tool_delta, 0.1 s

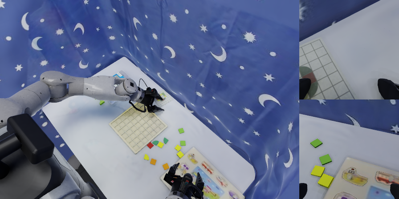R 147 840 174, 35 57 74, 90 3 -44, 82. L 60 972 562, 73 68 4, 6 0 -100, 67. Camera 984, 0 85 52, 100 0 0

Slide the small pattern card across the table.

L500504502498500502499
